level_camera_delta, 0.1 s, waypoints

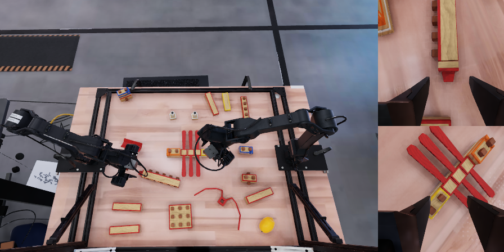R 80 911 310, -42 91 2, -63 -31 71, 45. L -230 966 233, 48 87 -13, -27 1 -96, 50. Camera 1024, 0 91 42, 100 0 0

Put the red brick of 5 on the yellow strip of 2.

R499491497505483509499 L500500500501501501499
